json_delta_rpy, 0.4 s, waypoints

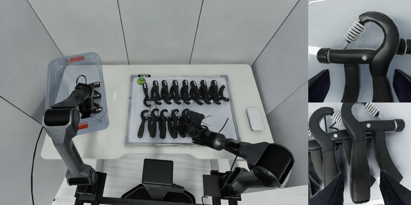R 239 -133 84, 44 9 -89, -19 -96 -19, 43. L 324 383 40, -12 23 -97, 98 16 -8, 76. Camera -89 6 961, 47 2 -88, 3 -100 -1

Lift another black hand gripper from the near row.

{"right": {"position": {"x": 7.6, "y": 6.2, "z": -28.5}, "rotation": {"roll": -0.1, "pitch": 0.2, "yaw": 0.5}, "grip": 0.00}, "left": {"position": {"x": 12.8, "y": -11.0, "z": 86.6}, "rotation": {"roll": 0.3, "pitch": -7.2, "yaw": -6.0}}}
